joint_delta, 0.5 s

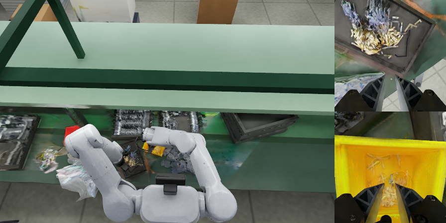R joints 0 -109 -51 -57 104 43 9, 414 133 42, 12 5 -99, 97 -22 11, 16. L joints 136 61 -77 -123 -109 11 -1, 247 317 104, 0 1 -100, -63 -78 0, 15. Camera -103 -2 1382, 52 3 -86, 4 -100 -1

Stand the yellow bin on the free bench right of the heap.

R553532544433508525477511 L500500500500500500500501
